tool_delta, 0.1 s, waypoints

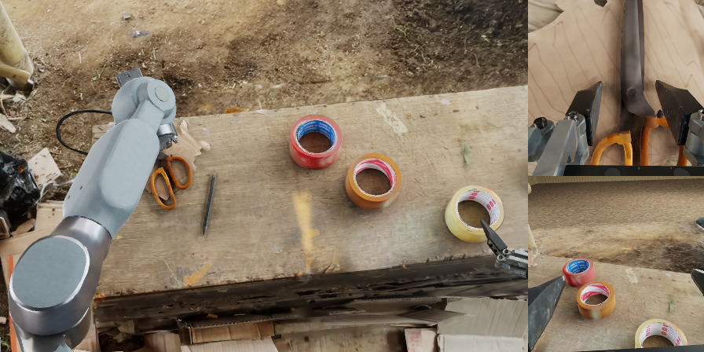R 369 917 360, -39 28 88, 92 1 40, 101. L -218 1175 584, -11 97 23, 91 0 41, 45. Camera 1192, 0 91 41, 100 0 0

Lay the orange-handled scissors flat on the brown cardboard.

L501501498499500501501
